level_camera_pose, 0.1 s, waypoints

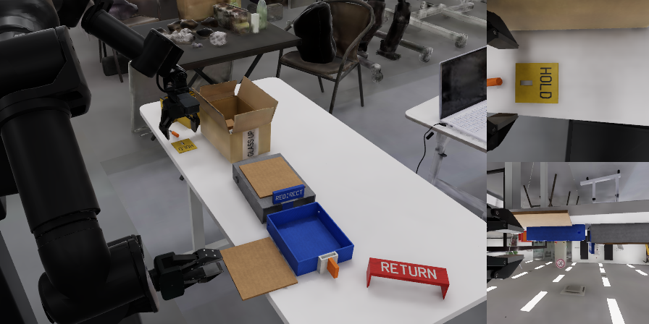R -64 708 669, 93 -1 37, -1 -100 0, 31. L -203 732 1243, 0 100 0, -87 0 -50, 85. Camera 761, 0 56 83, 100 0 0
R484677417593499537499400500031 L449683561500600500413500450085

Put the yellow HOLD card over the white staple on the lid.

R484677417593500536500400500030 L449686560500600500413500450086
